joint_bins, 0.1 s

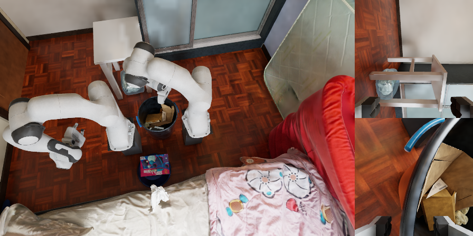R joints 77 57 -28 -138 102 137 118, 247 -68 -140, -27 15 -95, -83 47 31, 45. L joints 105 61 2 -122 -57 93 138, 85 547 -70, 95 -31 -5, 5 -2 100, 77. Camera -542 -30 1188, 42 -7 -90, -18 -98 0

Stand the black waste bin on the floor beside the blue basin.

130 119 122 122 120 128 132 148 128 128 128 128 128 128 128 255
